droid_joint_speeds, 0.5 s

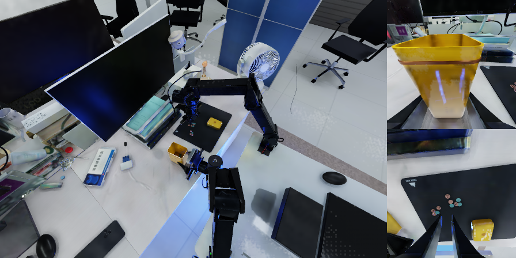R joints 18 127 115 -74 -2 24, 419 -159 59, 0 2 -100, -9 -100 -2, 18. L joints -58 127 43 71 -64 -12, 342 42 38, 98 12 -15, 12 -99 0, 58. Camera 153 222 735, 29 -44 -85, -83 -55 0

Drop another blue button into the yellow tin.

[-0.06, 0.04, 0.00, 0.01, 0.03, -0.05, 0.79, 0.00, 0.01, 0.00, 0.02, 0.00, 0.02, 0.80]
